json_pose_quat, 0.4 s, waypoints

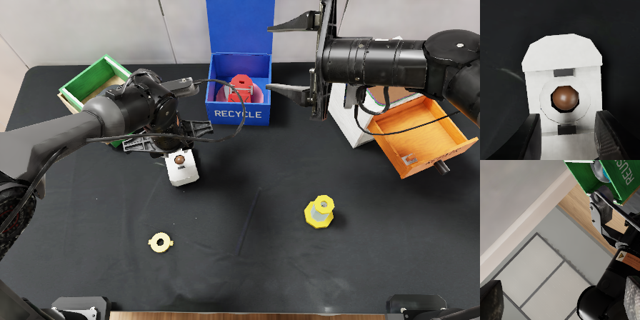R 366 -46 313, 38 86 -34, -71 4 -70, 75. L 341 149 86, 18 5 -98, 25 -97 0, 32. Camera -1 -5 718, 44 3 -90, 0 -100 -3
{"right": {"position": [0.366, -0.046, 0.313], "rotation": [0.570, -0.688, 0.440, 0.090], "gripper": 0.075}, "left": {"position": [0.341, 0.149, 0.086], "rotation": [0.011, -0.988, -0.128, -0.091], "gripper": 0.032}}

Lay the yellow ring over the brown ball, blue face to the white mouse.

{"left": {"position": [0.249, 0.166, 0.092], "rotation": [0.003, -0.938, -0.345, -0.041], "gripper": 0.053}}
